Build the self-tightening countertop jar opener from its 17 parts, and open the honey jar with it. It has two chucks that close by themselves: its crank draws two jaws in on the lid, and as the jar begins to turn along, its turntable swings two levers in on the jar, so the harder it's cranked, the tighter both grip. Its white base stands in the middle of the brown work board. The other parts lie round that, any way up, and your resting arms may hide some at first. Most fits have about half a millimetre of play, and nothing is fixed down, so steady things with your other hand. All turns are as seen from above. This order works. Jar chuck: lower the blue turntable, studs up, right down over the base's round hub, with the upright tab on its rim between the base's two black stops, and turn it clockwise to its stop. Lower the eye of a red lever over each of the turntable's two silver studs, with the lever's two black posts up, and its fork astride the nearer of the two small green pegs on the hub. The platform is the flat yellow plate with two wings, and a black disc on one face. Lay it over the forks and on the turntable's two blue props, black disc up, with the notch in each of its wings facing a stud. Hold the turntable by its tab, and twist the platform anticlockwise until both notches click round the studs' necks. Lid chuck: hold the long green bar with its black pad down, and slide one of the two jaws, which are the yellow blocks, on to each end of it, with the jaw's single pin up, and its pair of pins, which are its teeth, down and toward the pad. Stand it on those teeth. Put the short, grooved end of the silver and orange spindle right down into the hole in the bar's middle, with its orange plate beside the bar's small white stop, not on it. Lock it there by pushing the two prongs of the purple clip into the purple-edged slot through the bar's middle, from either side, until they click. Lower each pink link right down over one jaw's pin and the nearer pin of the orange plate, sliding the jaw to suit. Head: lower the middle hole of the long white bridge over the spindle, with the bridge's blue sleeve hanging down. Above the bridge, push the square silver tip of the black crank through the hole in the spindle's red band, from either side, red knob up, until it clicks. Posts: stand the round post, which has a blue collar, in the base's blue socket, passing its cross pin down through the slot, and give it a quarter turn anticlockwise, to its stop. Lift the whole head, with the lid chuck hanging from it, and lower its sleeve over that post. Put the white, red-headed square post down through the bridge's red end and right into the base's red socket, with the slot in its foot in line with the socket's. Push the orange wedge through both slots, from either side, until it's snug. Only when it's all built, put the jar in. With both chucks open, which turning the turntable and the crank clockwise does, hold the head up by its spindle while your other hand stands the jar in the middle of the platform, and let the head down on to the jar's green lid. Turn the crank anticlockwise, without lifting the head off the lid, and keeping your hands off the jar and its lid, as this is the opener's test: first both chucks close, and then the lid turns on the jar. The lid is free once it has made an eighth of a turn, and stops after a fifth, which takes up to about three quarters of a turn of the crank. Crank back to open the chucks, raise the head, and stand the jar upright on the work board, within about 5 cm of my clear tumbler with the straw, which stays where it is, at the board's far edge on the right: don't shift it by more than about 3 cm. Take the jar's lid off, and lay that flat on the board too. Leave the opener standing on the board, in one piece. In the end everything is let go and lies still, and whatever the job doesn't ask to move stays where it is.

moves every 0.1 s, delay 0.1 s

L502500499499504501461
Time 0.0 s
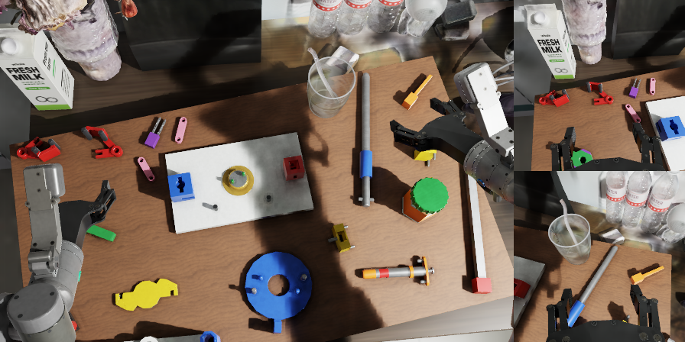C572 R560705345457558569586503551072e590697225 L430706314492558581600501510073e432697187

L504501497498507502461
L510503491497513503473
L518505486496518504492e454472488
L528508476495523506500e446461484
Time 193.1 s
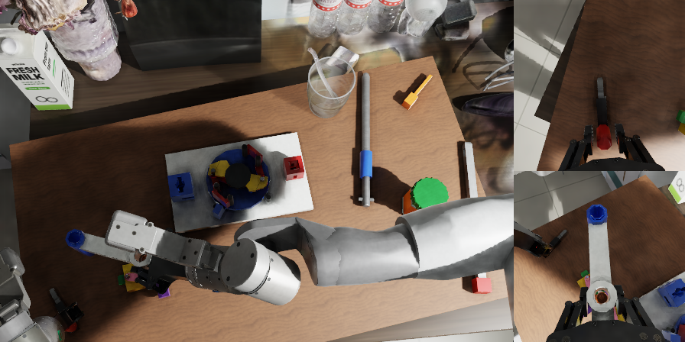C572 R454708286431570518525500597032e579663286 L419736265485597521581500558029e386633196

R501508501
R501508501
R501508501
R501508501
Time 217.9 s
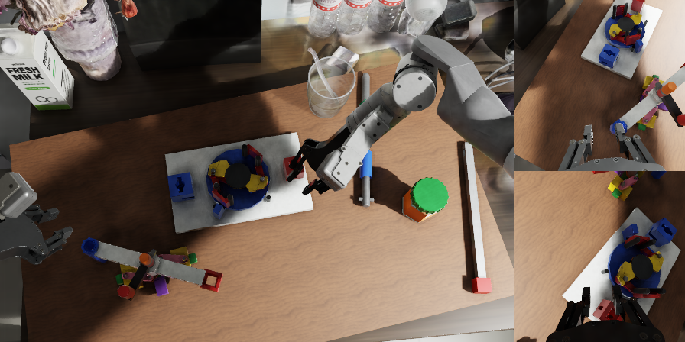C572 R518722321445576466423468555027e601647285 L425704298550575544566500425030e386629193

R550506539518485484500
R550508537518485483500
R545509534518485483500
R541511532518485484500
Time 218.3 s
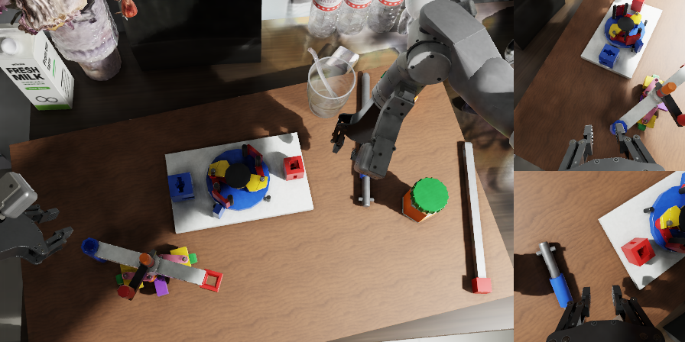C572 R536726335468592477408476530027e599642288 L425704298550575544566499425030e386629193

R528513522515487486500
R518514513512490488500e500494501
R507515506507494494500e498498501
R503515502502497497500
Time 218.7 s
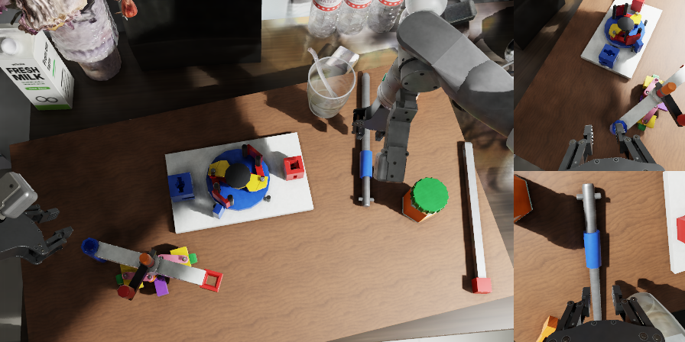C572 R548732345492600497400492506027e598640288 L425704298550575544566499425030e386629193

R500509500
R501504500
R502500501
hold
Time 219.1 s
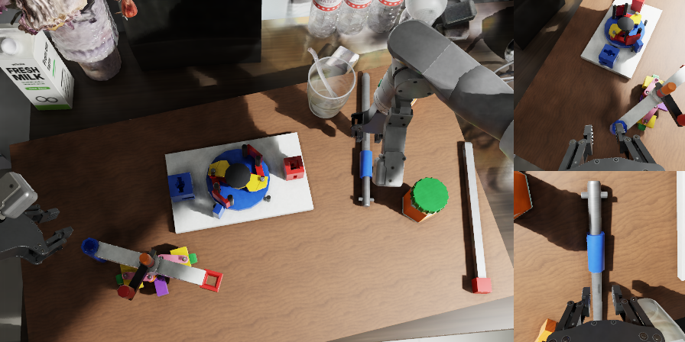C572 R549735345493600498400494504027e597641289 L425704298550575544566499425030e386629193

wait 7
R502507502501502501500
R503513504
R505513502500502500500
R501510500
R499509500
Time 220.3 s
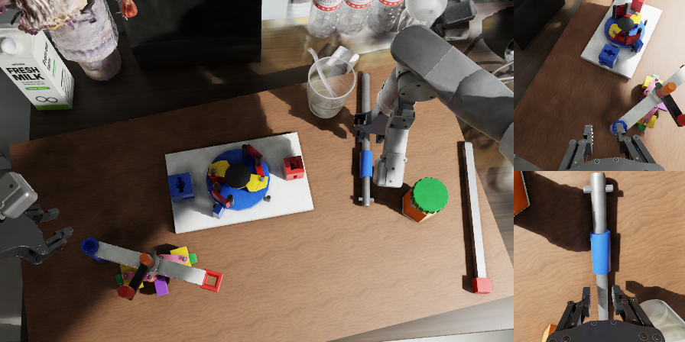C572 R550739347492600499400493506027e597643288 L425704298550575544566499425030e386629193

R498508500
R498507499
R498505499
R499505499
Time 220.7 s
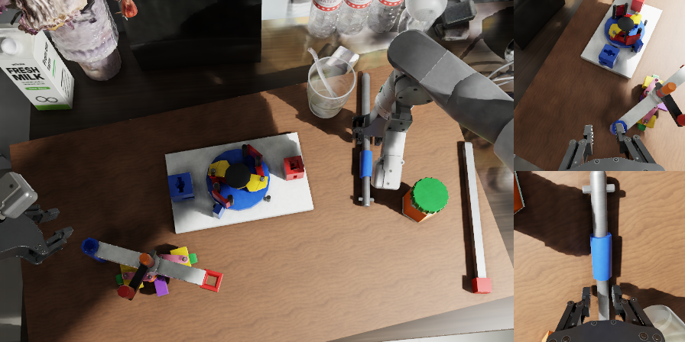C572 R550742347492600499400493507027e596644288 L425704298550575544566499425030e386629193

R499506500
R499506500
R498503499500500500478
R498501499500500500478
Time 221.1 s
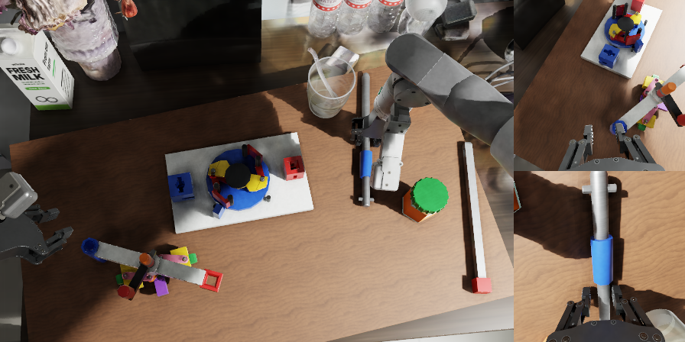C572 R550744347493600499401493507023e595645289 L425704298550575544566499425030e386629193

R498501499500500500487
R499501499500500500493
R499501499500500500493
R499501499500500500493
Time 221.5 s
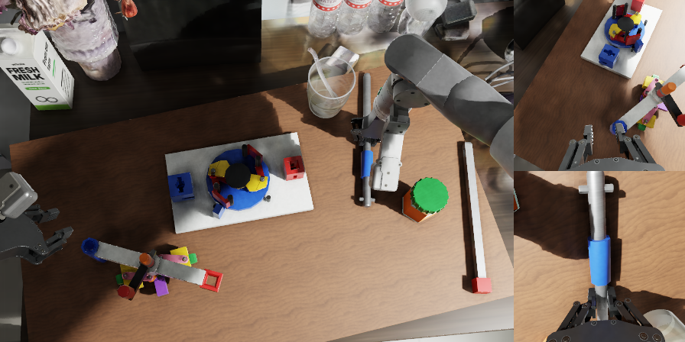C572 R550744347493600500401493507014e596645288 L425704298550575544566499425030e386629193

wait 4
R499492499 L501499501500503502500
R499484499 L501498501500507503500
R499468501503499500490 L504494503500513506500
R498457501506498500490 L505491505501517508500
R493443495513496500490 L511485508504523509500
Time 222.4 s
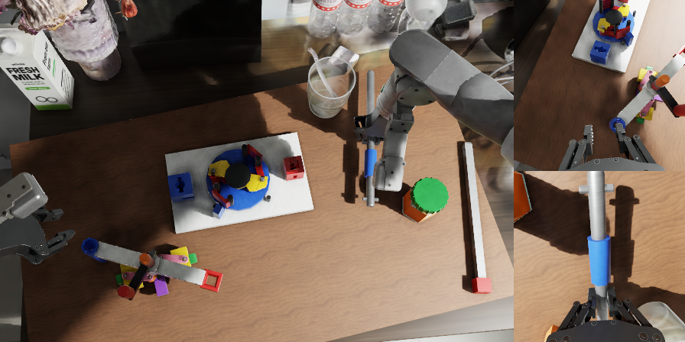C572 R550739346494600500400494507014e598642288 L426704297551578537557502418030e386629196

R490435488518495500490 L513483509506527510500
R479437479523490502490 L515482511509529510500
R471443474527487503490 L514482511511529509500
R461454470526484505490 L513483509512528508500
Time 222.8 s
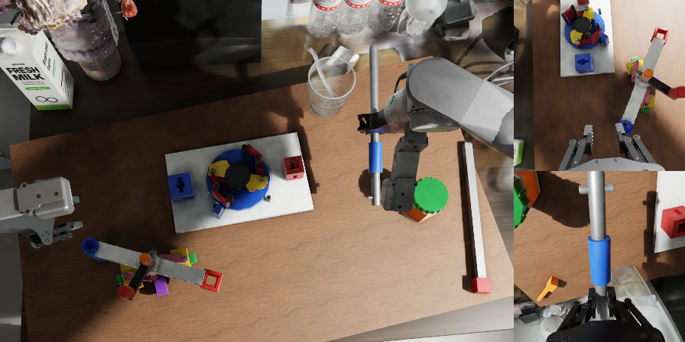C572 R546714340492595529400493496014e614633278 L433698301550583522515517403030e387625208

R455461471525482507490 L513484509512527508500
R451470473524481509490 L513485508513527507500
R449478474522480509490 L513485508514528506500
R447485475519478509490e503515494 L512486508515527505500
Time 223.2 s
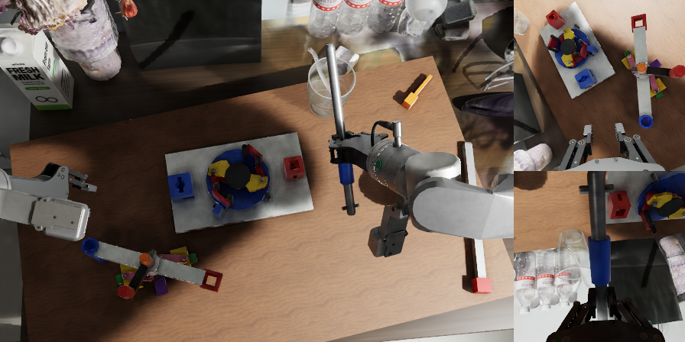C572 R528698330470576557406488467014e622632271 L438692304549586517472534410030e388622215

R444488477518477510490e500517498 L512486508515527505500
R443491480516477511490 L511487507515527504500
R441494481515476511490 L511487508516527504500
R442498486514476511490 L511488507516526503500
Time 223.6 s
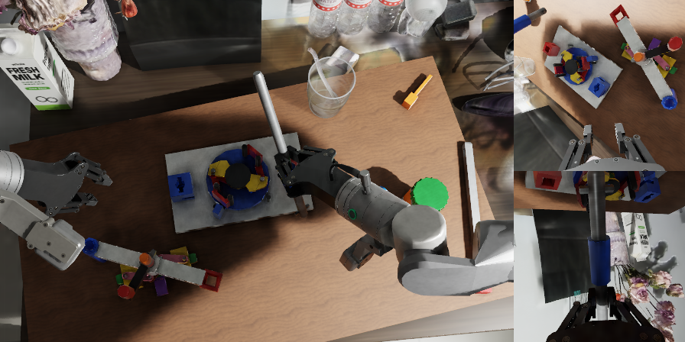C572 R504692321439552559426488434014e621638271 L443687307548586515436547439030e389621219

R442500489513475510490 L512489506516526502500
R444503492512475510490 L511490506516526502500
R446504495512475511490e472524518 L511490506516527502500
R458507498510478509490e475523514 L511491506516527501500
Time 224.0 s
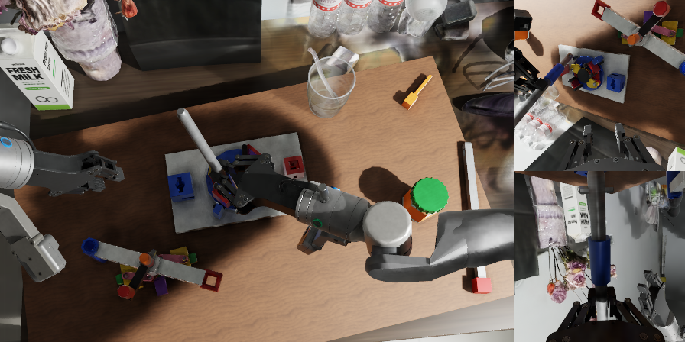C572 R480691315412530538458493409014e613644277 L448683309550585516417552482030e390621222

R469508501507482508490 L511492505516526500500
R483507503505488506490 L512492504515526500500
R491506503504492504490 L509491503518530502500e508476508
R497503502502496502490 L509491502520535502500e507485509
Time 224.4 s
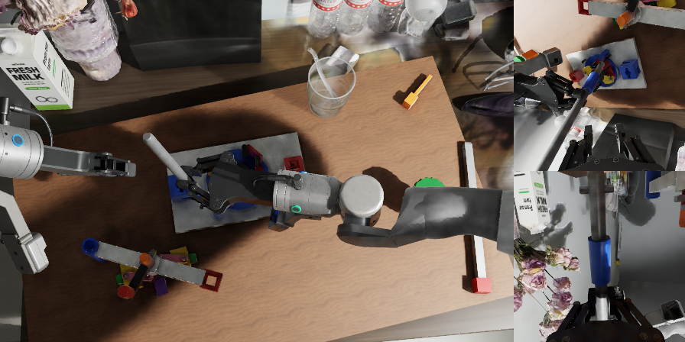C572 R469694314403517518482499402014e605651281 L452681312554582517416551519030e392621225

R498501502 L511491500521539501500e508488511
L512492498522543501500e509487512
R499498500 L512494495522545502500e510488513
R499498500 L510497493521544502500e510491514
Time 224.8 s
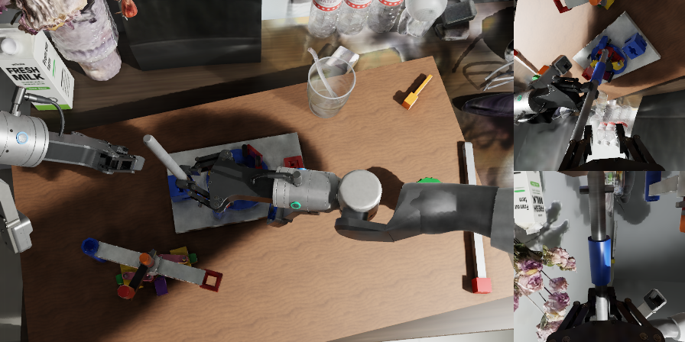C572 R469695314403516516484500401014e604652282 L456678315559579516430540560030e394617228

R499498500 L509499495519538502500
R499498500 L507500501517529500500
L508501503516527498500
L506504502513522499500
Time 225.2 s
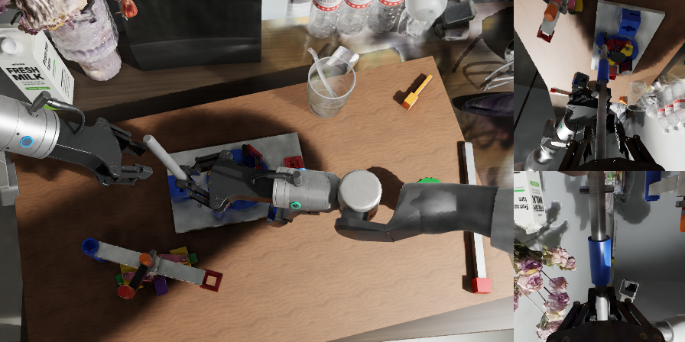C572 R469695314403516516484500401014e604652282 L461677313563578505473516595030e397615233

L506504503511518499500
L508507502506510499500
L510511502502503500500e505497506
L507508501e504495503
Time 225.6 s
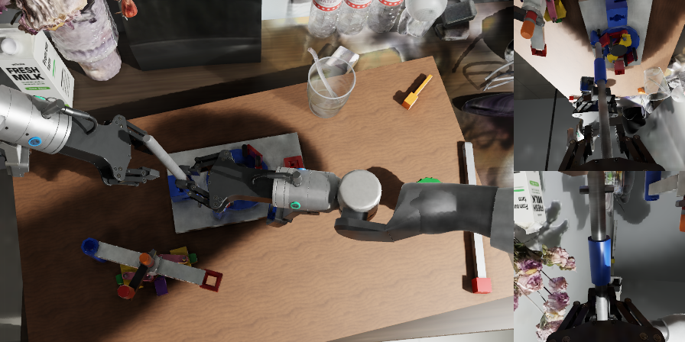C572 R469695314403516516484500401014e604652282 L464680314564577501494504600030e399616237

L502502500
hold
hold
hold
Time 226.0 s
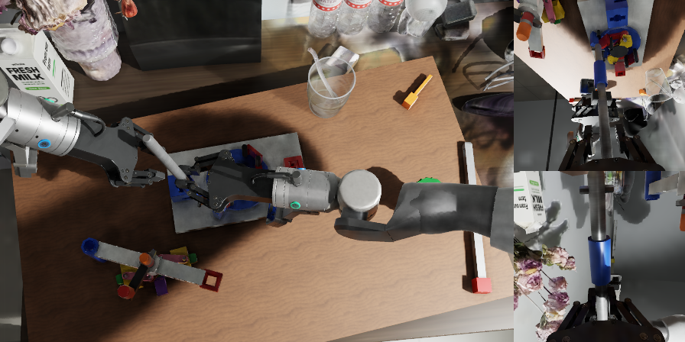C572 R469695314403516516484500401014e604652282 L465682314564577501494504600030e400615238

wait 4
L505505501500503499500
L510508501501505499500
L510509500500505500500
L507507500
L505507500
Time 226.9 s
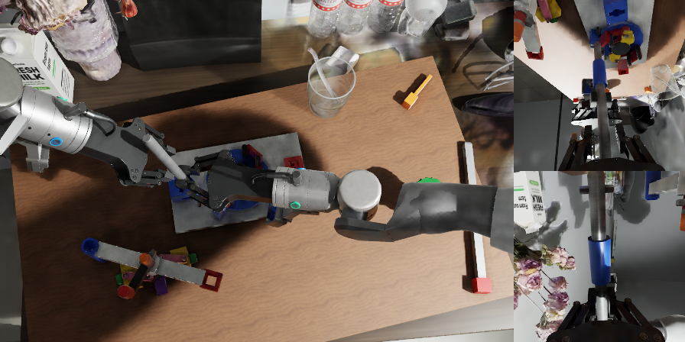C572 R469695314402516516484500401014e604652282 L468684314564577498500503600030e402616241

L504507500e503495502
L505507499e504494502
L504507498
L504506498
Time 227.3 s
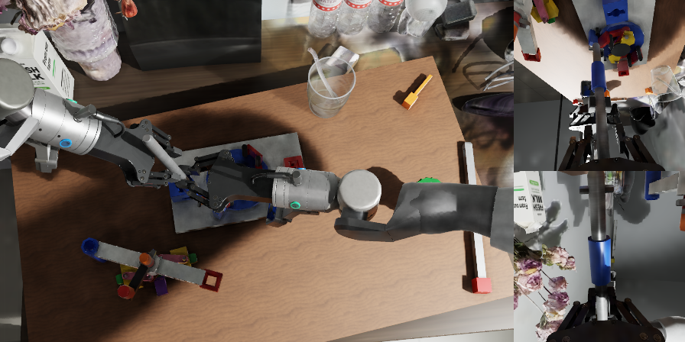C572 R469695314402516516484500401014e604652282 L470686315564577498500503600030e403615243

L504505498
L502503498500500500477
L502501498500500500477
L501501498499500500486
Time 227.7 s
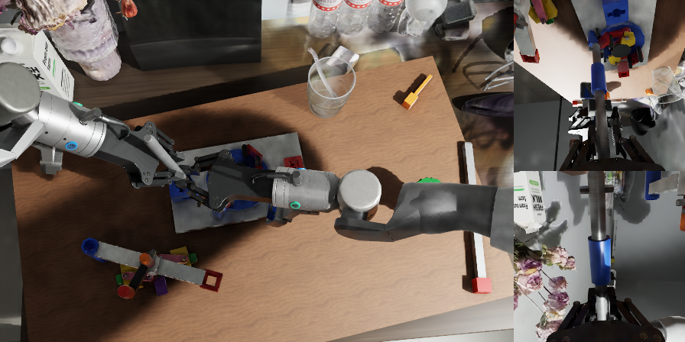C572 R469695314403516516484500401014e604652282 L471688315564577498500502600017e403616243

L500500500500500500493
L500500500500500500493
L500500500500500500493
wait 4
R500500499500500500514 L500500501500497501490
R500500499500500500511 L499500502500494502490
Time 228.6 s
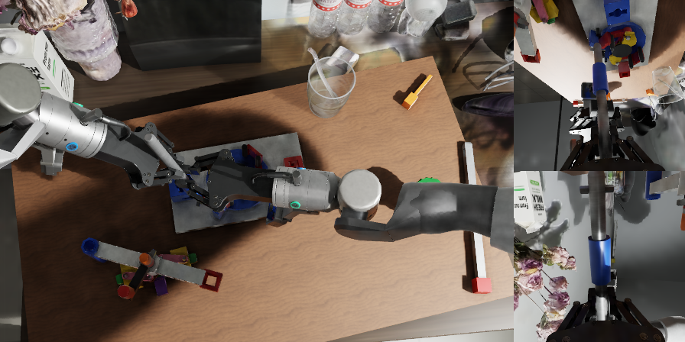C572 R469695314403516516484500401015e604652282 L471688314564577498499503600014e403615243

R508499498500500500508 L496498506500490503490
R518499499 L494497510500488505490
R523499497495503500476 L490497518501483507490
R525500497491506501476 L489497520500480507490
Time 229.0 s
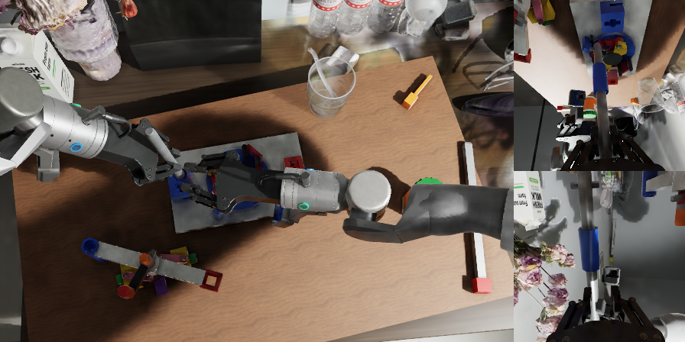C572 R472693313402515516484499401019e607651280 L469688318558581508483503598014e402614241

R523503499482511502487 L491501514500483506490
R521505502474515503500 L495506507500487505490
R520506501472516504500 L499510502500494502490
R521507501473516504500 L501512500
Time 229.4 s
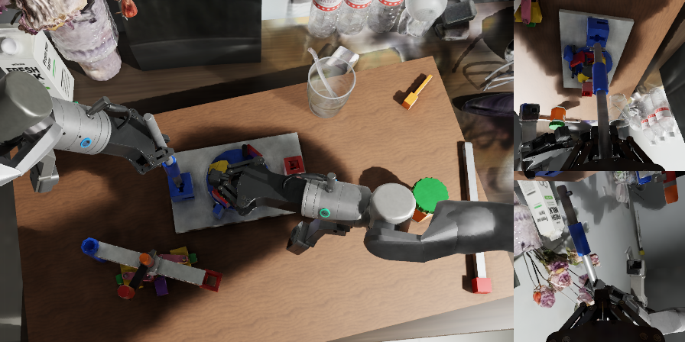C572 R481693314405518527469470410000e614649275 L466690323548585520461500592014e402612239

R520508501473516504500 L500508499
R520509503472516504500 L499503499
R519510503473516504500
R519510504473516504500
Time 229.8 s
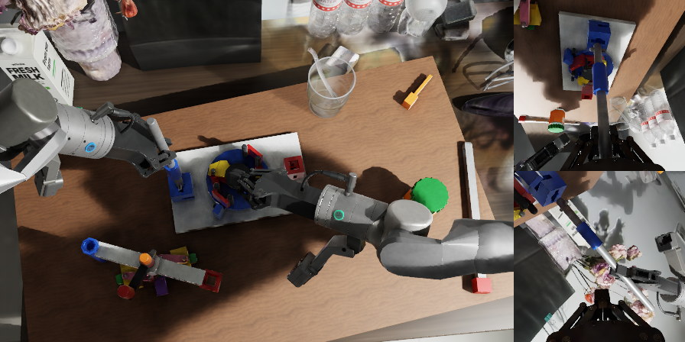C572 R489696315412526540453436439000e619649270 L466692323548585520461501592014e402613240

R517510504473516504500
R517510505473516504500e506504490
R516510505473516504500e504505492
R515512505473516504500
